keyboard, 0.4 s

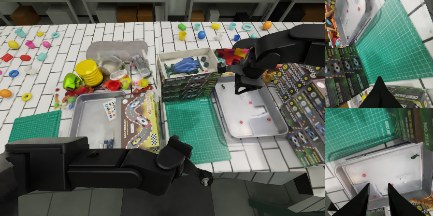R 273 428 319, -1 100 2, 21 -2 98, 28. L 71 468 121, 47 69 55, -31 71 -63, 0. Base. Camera 580, -1 87 49, 100 1 0

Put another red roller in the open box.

R> d24 f34 s25 k1 e4
